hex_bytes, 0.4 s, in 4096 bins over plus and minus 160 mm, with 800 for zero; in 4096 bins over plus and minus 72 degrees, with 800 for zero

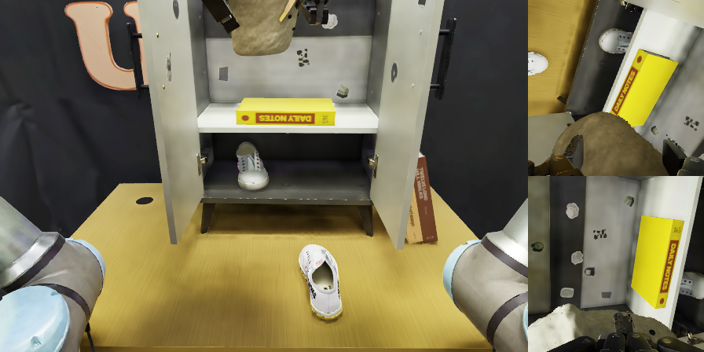R 67 -17 686, -14 38 92, 6 93 -37, 0. L -65 -6 701, 36 69 63, -29 -56 78, 70. Camera 591, -1 40 92, 100 2 0

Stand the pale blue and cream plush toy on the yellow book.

8657A78CB8017E07FAFFF7BF8578637CB8427B9322
